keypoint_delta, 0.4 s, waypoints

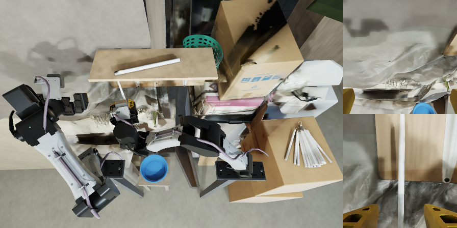R -203 694 411, -20 -1 98, 98 -1 20, 44. L -369 584 375, 0 57 82, 100 -1 1, 94. Camera 1461, 0 89 46, 100 1 0

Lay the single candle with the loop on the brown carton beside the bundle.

R492546517507502502498504499 L500500500500500500500499500
